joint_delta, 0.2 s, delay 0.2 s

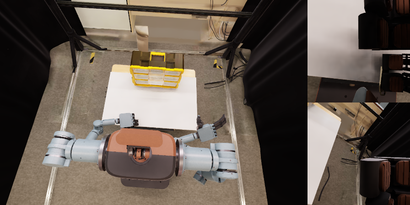R joints 89 -93 33 68 -96 -130 -38, 280 -418 234, 78 1 -63, -1 100 0, 145, tips -79 -43 124, -125 -204 91, -101 -217 86, -14 -82 62, 5 -92 53. L joints -79 -76 -76 71 -107 -65 -49, 241 135 11, 2 11 -99, 56 -82 -8, 22, tips -71 82 101, -71 111 106, -48 122 106, -12 82 60, 8 92 53. Camera -25 -41 1327, 34 1 -94, 7 -100 2

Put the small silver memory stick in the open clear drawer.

Rt500500500l500500500 L515520501579507517441502t500500500m500499500r500500501
